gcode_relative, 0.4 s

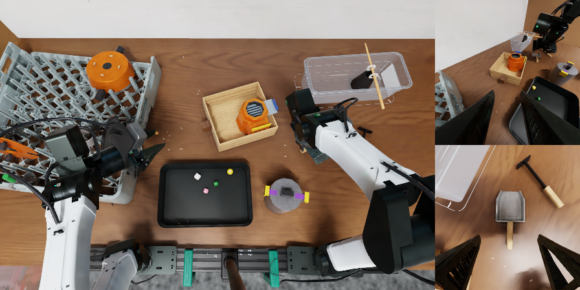R 335 -251 76, 25 -44 -86, -88 -48 -1, 89. L 279 187 208, 57 -73 -38, -79 -62 1, 39. Camera 64 35 789, 33 1 -94, 1 -100 0

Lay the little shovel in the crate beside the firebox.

T1 G91 G1 X0.4 Y-5.1 Z-19.5 A0.3 B0.0 C-0.9 S48.0
T2 G91 G1 X0.0 Y0.0 Z0.0 A0.0 B0.0 C0.0 S40.0
